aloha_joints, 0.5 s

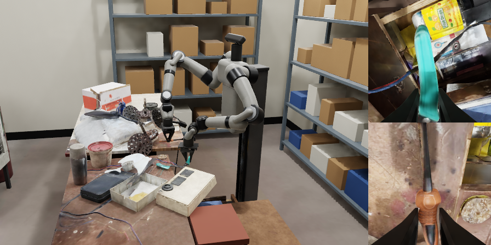R joints 54 167 66 -120 8 -15 -43, 368 -76 37, 0 0 -100, 14 99 0, 21. L joints -12 57 -53 -129 -55 23 -77, 315 123 -13, -1 0 -100, -85 53 1, 19. Camera 924 1694 820, -33 -88 -34, -94 35 0
[-0.209, 0.998, -0.923, -2.248, -0.961, 0.404, -1.336, 0.21, 0.942, 2.916, 1.148, -2.091, 0.137, -0.258, -0.757, 0.24]

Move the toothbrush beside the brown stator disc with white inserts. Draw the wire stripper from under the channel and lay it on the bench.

[-0.308, 1.156, -0.962, -2.417, -0.897, 0.331, -1.355, 0.00, 1.009, 2.935, 1.153, -2.051, 0.103, -0.251, -0.757, 0.00]
